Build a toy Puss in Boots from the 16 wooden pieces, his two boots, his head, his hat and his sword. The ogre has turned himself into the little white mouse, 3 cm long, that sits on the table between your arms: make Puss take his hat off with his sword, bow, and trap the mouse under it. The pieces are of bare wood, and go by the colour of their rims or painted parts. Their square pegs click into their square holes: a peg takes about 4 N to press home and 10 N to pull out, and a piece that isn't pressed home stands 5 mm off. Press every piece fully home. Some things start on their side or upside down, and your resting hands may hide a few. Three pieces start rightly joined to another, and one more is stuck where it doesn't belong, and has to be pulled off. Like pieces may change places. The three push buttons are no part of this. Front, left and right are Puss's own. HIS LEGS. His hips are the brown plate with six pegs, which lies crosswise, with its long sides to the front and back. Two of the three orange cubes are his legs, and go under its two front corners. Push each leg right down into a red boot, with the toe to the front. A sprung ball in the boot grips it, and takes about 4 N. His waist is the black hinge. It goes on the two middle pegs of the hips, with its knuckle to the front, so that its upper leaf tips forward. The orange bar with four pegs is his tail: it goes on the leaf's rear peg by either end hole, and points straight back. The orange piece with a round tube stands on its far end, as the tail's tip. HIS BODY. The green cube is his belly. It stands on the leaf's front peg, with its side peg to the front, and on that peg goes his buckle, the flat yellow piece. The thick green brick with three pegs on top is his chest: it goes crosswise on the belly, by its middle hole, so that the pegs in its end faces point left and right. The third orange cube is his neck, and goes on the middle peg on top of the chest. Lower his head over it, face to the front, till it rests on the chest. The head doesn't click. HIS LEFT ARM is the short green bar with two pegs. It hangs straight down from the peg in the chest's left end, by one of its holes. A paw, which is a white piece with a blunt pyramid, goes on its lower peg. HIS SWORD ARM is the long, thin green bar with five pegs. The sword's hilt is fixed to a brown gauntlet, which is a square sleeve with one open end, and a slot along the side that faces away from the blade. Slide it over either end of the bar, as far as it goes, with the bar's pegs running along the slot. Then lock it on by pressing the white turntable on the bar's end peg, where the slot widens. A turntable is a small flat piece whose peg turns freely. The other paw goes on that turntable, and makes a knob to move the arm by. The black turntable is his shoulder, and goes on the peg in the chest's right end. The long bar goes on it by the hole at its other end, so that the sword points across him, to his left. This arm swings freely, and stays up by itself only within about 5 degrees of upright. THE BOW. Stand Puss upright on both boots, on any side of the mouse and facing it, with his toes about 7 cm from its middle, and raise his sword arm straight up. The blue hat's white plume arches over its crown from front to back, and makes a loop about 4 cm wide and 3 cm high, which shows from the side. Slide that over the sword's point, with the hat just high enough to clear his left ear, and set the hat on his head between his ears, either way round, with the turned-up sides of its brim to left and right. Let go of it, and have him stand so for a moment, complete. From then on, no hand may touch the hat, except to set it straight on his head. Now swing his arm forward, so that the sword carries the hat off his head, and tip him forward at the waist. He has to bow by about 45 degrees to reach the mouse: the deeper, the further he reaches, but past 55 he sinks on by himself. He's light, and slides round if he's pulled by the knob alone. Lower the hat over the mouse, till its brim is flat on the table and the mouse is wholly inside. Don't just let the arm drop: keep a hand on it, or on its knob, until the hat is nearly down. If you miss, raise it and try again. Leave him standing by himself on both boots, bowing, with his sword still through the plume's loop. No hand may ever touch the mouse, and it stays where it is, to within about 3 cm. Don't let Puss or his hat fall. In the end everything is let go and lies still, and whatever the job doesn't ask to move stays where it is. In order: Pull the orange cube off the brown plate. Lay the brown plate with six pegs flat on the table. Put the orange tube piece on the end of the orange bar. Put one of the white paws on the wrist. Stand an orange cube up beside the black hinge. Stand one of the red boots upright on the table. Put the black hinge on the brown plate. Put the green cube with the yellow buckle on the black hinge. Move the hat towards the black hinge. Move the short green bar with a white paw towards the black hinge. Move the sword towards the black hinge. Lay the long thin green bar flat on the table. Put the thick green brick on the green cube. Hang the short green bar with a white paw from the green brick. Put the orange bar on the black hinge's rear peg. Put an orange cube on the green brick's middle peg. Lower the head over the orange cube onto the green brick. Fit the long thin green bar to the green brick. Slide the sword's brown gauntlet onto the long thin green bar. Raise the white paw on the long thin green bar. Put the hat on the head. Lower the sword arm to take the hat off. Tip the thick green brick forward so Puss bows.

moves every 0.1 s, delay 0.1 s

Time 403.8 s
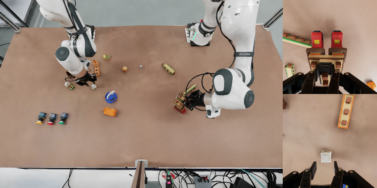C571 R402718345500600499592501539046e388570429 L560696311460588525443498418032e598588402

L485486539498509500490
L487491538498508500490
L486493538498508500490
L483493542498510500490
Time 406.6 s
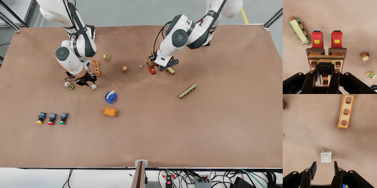C571 R402718345500600499592501539046e388570429 L519688382482591537408498460032e602568435

L486497529500505500490
L484497530500505500490
L483498532500506500490
L480499537500507500490
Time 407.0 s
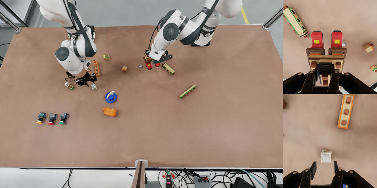C571 R402718345500600499592501539046e388570429 L513688392485591538406498467032e601568437

L485499529500505500490
L483500530500505500490
L483501531500506500490
L479502535501507499490
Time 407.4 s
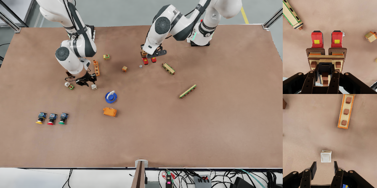C571 R402718345500600499592501539046e388570429 L508688403488591540403498474032e600568439

L483503527500505499490
L481505528501506499490
L479508528501507499490
L477510529501508499490
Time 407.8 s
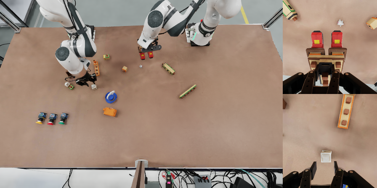C571 R402718345500600499592501539046e388570429 L503688413491591541402498481032e598568441

L477510524501506499490
L477512519501506500490
L479513514502506500490
L480513511502506500490
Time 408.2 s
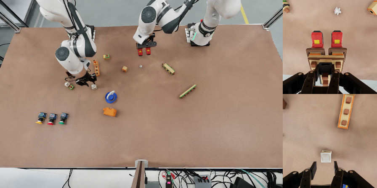C571 R402718345500600499592501539046e388570429 L500690422494591542401499488032e595569441

L482513509502506500490
L483511508502506500490
L484510506502505501490
L485509505502505501490
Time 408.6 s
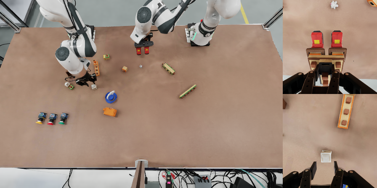C571 R402718345500600499592501539046e388570429 L497693425496591542400500493032e592570441

L486508505502505501490
L486508505502505501490
L487507505502504500490
L488506503502503500490
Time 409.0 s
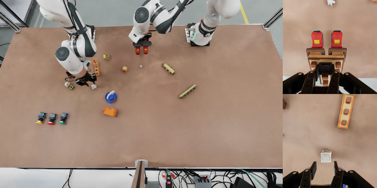C571 R402718345500600499592501539046e388570429 L495694427498590543400499496032e591571441

L490505501502503500490
L491504499502502500490
L492504499502502500490
L493504499502502500490
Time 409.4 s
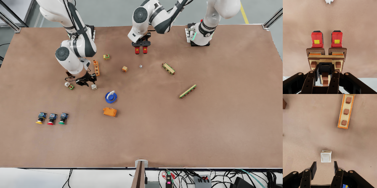C571 R402718345500600499592501539046e388570429 L495695428498590543400499497032e589572441

L493504499502502500490
L494503499
L495502500
L497501500
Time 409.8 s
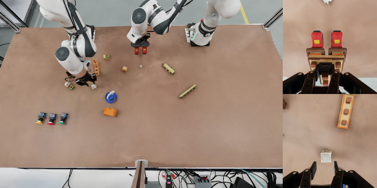C571 R402718345500600499592501539046e388570429 L493696427499590543400500499032e588572440

hold
L500498501
L500497502
L500497502
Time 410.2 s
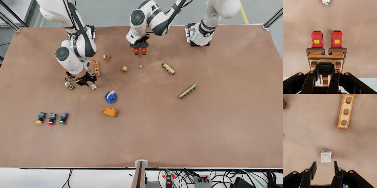C571 R402718345500600499592501539046e388570429 L493696427499590544400500499032e587573440

L501498502
L501498502
L502498501
L502499501
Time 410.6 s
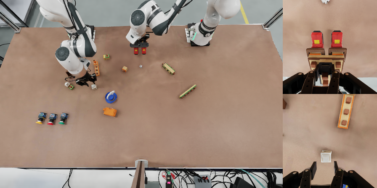C571 R402718345500600499592501539046e388570429 L492696427499590544400500498032e587573440

L502499501
L502510493
L502519487
L502526483
L501527484
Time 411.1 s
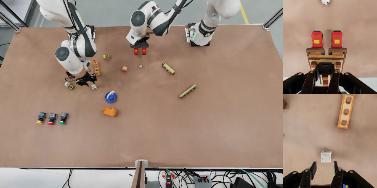C571 R402718345500600499592501539046e388570429 L493698425499590545400499499032e586574440

L498528488
L496526492
L495523495
L495518495
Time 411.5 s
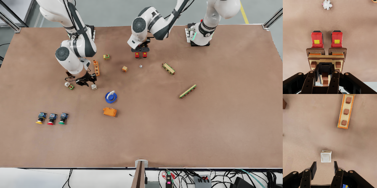C571 R402718345500600499592501539046e388570429 L494704424500589545400500499032e583576438

L495516496
L495515496
L495516496
L495516497
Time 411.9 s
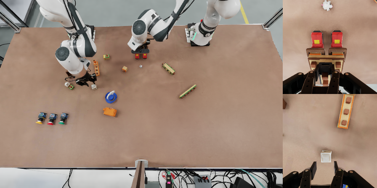C571 R402718345500600499592501539046e388570429 L494706423500590545400500499032e582577438

L495517497
L495514497
L495512497
L495509498
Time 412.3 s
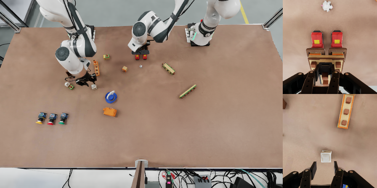C571 R402718345500600499592501539046e388570429 L494709423500590544400500499032e581578437

L494507498
L494507498
L494507498
L495506498
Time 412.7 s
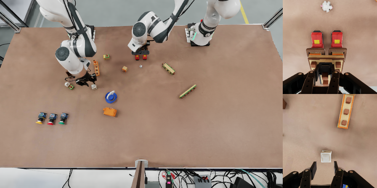C571 R402718345500600499592501539046e388570429 L494709423499590544400500499032e580578437

L497505498
L498504498
L498504498
L499503498
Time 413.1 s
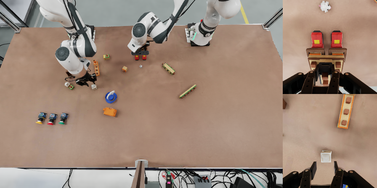C571 R402718345500600499592501539046e388570429 L493710423499589545400499498032e580578436

L499503498
L500503499
L500503499
L500503499
L500503499
L500503499
L500503499
L500502499
L500502499
L500502499
L501504500
L502505501
L503509501
L504512502
L504514502
L505516502
L504516502500500499490
L504516502500500497490
L504516502
L504516502
L506516502500500500490
L507516502500500503490
L507516502500500503490
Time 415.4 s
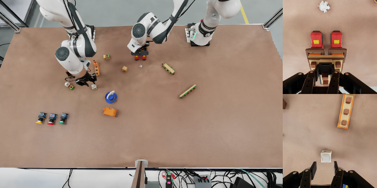C571 R402718345500600499592501539046e388570429 L493710423498589545400499498032e580579436

L507516502
L506516502498500499490
L505515502498500496490
L505515502498500497490
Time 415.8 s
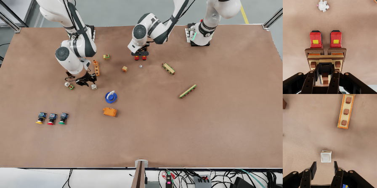C571 R402718345500600499592501539046e388570429 L493710423497589546400498498032e580579436

L506515502498500498490
L504510501
L503504501
L502502501
L501500500
L501500500
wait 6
L502500500
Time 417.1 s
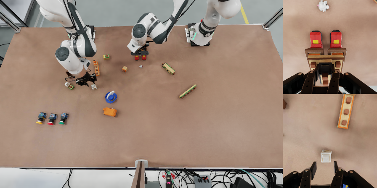C571 R402718345500600499592501539046e388570429 L492710423498589545400499498032e580579436

L502500500
L502500500
L502500500
L502500500
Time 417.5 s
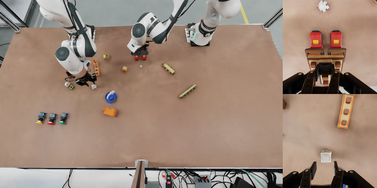C571 R402718345500600499592501539046e388570429 L492710423498590545400499499032e579579436

L502500500
R500496501500492501508 L502500500500500500514
R501492502500484501508 L502500500500500500514
R502489505500477502507 L502494497500500500514
R504487508501473501500 L503488495500500500508
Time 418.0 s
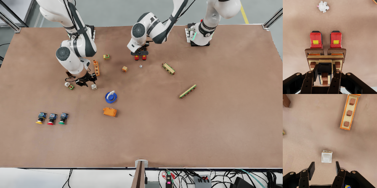C571 R402717345497600498587503549054e387570429 L492711422498590544400499498046e579579436

R506486511501474500500 L503474490
R507487515501475499500 L502461486
R506489516501479499500e483491513 L502454487
R506490518502480499500e484492512 L513453482501501500500
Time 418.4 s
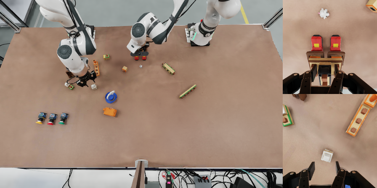C571 R403715345496600498573505569054e385569430 L492707418499591542400499498046e581578436

R505492518502481499500 L524456478499501500500
R505493517502480500500 L532460474498501500500
R503494514502485499500 L529467482
R503493514502485499500 L535473483499500501500
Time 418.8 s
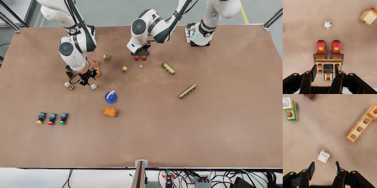C571 R404714348495600498559505580054e383568432 L495699408499593538400500498046e585575436

R503493515502484499500 L540477483499500501500
R504492516502483499500 L545478480499501501500
R504493515502486499500 L538479485
R504493516502485499500 L539479484499502502500
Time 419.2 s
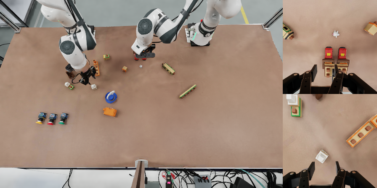C571 R405713350493600498548505588054e381567433 L504696400500594534400501496046e590573436

R504493516502484499500 L541480483499503502500
R504493517502483499500 L543481482499503502500
R504494516502486498500 L537482486500503503500
R504494515502487498500 L535483488500503503500
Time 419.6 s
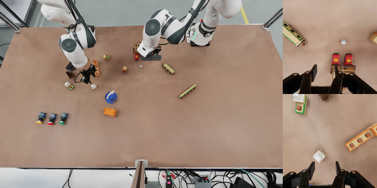C571 R405713353493600497535505594054e379566434 L513694392500595531400502496046e594571436

R504494514502488498500 L531484492500503503500
R503494513502489499500 L528485494500503503500
R503495513502490499500 L525486496500503503500
R503495512502491499500 L522487497500503503500
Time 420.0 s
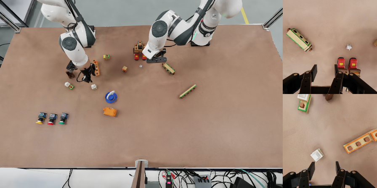C571 R406712354492600497526505597054e377565435 L519693387501596529400502496046e598569436

R503495511502493498500 L520487499500503503500
R503495510501494498500 L518487500501503503500
R503496510501494498500 L517487501501503503500
R503496510501494498500 L517487501501503503500
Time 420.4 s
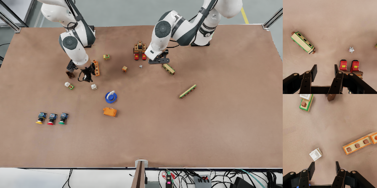C571 R406712355492600497521504598054e376565435 L522693385501596528400502496046e599569436

R503496510501494498500 L518487501501503503500
R503496509501495498500 L516488503501503503500
R503496508501496498500 L514488505501503503500
R503496507501497498500 L512488506502503503500
